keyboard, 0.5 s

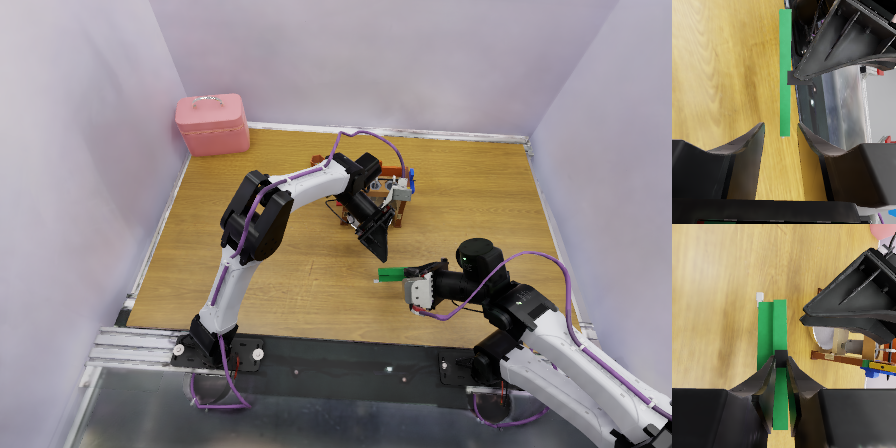R 179 722 335, -76 53 37, -9 -66 74, 12. L 128 727 389, 70 38 -60, -18 -72 -67, 34. Camera 843, 1 84 54, 100 -2 0

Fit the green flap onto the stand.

R> r1 w1 x12 L> d7 f5 s16 i1 q1 x1
